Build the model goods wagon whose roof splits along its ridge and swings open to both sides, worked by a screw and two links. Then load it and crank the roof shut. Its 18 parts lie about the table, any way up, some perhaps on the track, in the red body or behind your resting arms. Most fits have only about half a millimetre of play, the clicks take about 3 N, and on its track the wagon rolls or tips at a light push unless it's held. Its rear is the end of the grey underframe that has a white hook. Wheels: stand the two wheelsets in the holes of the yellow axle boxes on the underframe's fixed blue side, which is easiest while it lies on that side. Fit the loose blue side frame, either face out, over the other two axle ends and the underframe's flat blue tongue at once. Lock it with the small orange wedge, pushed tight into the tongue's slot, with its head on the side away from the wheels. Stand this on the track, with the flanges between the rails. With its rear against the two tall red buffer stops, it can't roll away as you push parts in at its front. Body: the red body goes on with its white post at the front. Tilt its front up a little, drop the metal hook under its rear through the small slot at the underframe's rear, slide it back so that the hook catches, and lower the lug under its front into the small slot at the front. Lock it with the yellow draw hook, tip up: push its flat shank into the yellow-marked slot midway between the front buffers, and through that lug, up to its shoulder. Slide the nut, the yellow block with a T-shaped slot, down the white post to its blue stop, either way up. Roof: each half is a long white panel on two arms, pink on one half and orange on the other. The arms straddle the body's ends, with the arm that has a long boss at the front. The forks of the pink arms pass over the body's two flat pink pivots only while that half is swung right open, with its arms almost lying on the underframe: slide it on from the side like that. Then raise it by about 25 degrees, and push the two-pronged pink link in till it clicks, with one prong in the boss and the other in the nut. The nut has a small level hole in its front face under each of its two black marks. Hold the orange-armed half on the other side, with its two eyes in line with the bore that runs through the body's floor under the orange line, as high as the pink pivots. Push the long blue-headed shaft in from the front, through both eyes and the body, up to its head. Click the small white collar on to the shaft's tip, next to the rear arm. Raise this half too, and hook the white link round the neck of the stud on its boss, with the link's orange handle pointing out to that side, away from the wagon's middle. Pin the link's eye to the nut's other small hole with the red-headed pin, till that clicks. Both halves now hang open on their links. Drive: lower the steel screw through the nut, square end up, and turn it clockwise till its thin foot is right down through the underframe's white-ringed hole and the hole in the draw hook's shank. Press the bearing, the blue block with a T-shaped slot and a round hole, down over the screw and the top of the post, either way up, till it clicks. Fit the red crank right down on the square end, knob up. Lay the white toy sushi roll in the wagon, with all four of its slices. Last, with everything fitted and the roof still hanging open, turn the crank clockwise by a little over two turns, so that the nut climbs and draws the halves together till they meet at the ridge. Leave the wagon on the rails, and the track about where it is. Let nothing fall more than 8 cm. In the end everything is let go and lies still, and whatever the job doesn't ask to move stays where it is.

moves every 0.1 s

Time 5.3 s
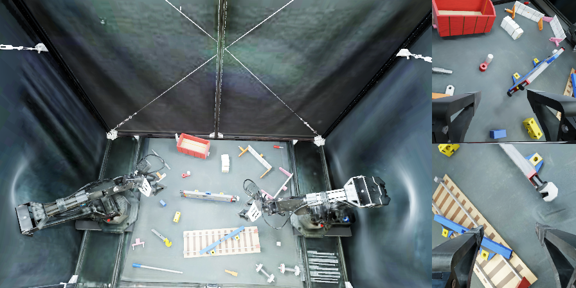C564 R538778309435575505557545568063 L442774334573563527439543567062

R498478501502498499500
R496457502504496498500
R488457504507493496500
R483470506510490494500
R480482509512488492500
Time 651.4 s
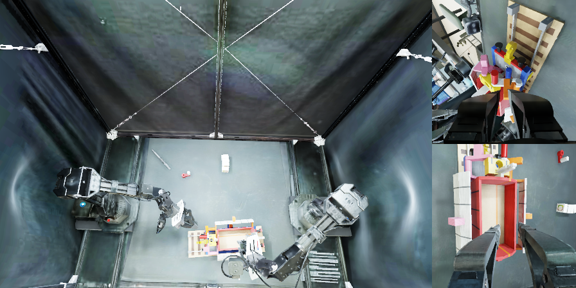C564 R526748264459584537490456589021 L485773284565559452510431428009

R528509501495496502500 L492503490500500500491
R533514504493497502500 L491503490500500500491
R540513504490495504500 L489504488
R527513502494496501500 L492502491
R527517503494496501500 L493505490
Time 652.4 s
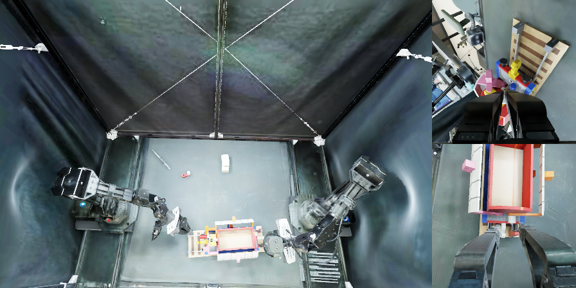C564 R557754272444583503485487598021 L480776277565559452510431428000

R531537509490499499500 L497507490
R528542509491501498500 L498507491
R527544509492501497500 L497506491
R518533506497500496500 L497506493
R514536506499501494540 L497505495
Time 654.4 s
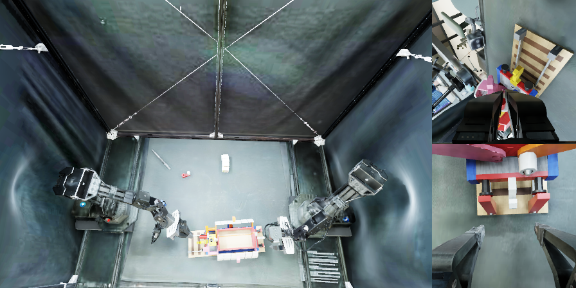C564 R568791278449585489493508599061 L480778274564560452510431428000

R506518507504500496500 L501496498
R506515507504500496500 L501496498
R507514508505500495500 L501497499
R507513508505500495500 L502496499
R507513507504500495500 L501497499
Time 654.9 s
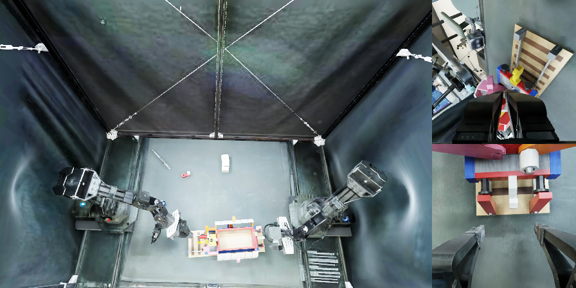C564 R568792277449585489493508599061 L480778274564560452510431428000

R506512508504500496500 L501496498
R506512508504500496500 L502496499
R507513508504500495500 L501496498
R507512508504501495500 L502497499
R507512508504501496500 L501496498
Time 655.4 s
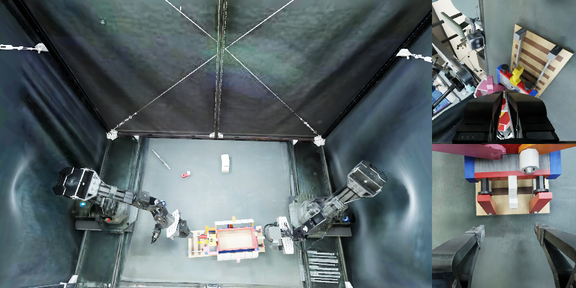C564 R568792278449585489493508599061 L480778274564560452510431428000

R506511508504501496500 L502496499
R507512507504500496500 L502496499
R507512507504500496500 L501497498
R507512507504500496500 L502496499
R507512507504500495500 L501496498
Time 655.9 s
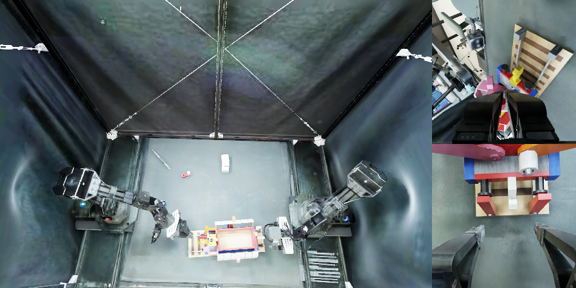C564 R567792278449585489493508599061 L480778274564560452510431428000

R507513508504500495500 L501496498
R507512507504500496500 L502496499
R507512507504500496500 L501497499
R507512508504501495500 L501497499
R508512507504500495500 L502496498
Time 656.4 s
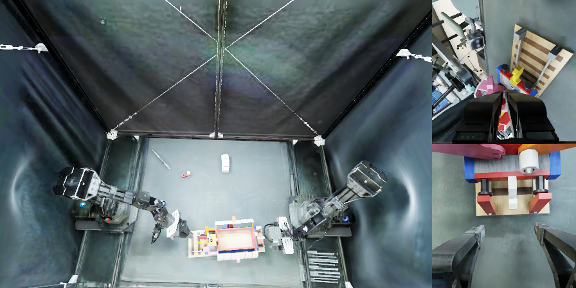C564 R568792278449585489492508599061 L480778274564560452510431428000

R507512507504500496500 L501497498
R506512507504500496500 L501497499
R507512507504500496500 L501496499
R507512507504501496500 L502497499
R507512507504500496500 L502496499
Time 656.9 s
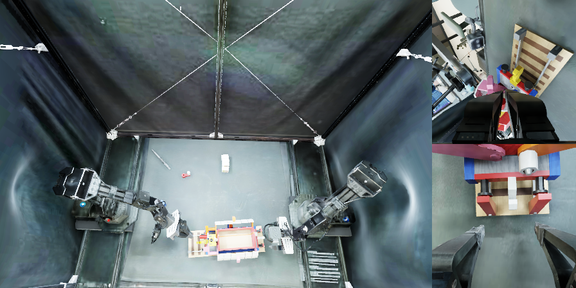C564 R567792278449585489493508599061 L480778274564560452510431428000

R507512508504500495500 L502496499
R508512507504500495500 L501497499
R507512507504501496500 L501497499
R507512507504500496500 L501496498
R507512507504500496500 L501496498
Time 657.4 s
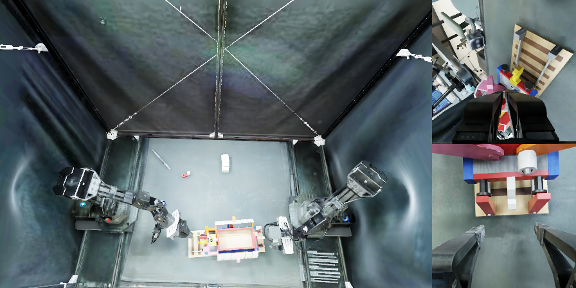C564 R567792278449585490493508599061 L480778274564560452510431428000

R507512507504500495500 L501497499
R507512507504500496500 L501496498
R507512506504500496500 L502496499
R507512507504500496500 L501496498
R507512507504499495500 L501497498
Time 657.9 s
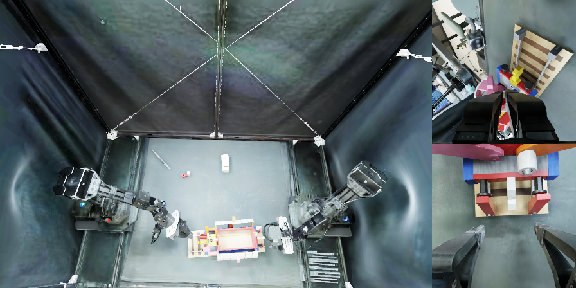C564 R567792278449585490493508599061 L480778274564560452510431428000

R508512507504500495500 L501497499
R508512506504500496500 L501497499
R507512507504501496500 L501497499
R507512507504500496500 L501496498
R507512506504500495500 L501497498
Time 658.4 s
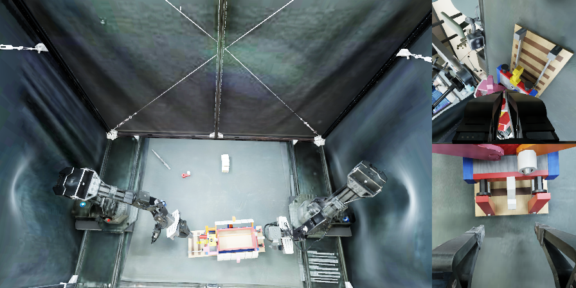C564 R568792278449585490493508599061 L480778274564560452510431428000

R507512506504500496500 L501497499
R507512507504500496500 L501496498
R507512506504499496500 L501497499
R508512506504499495500 L502496499
R508512507504499495500 L501497499
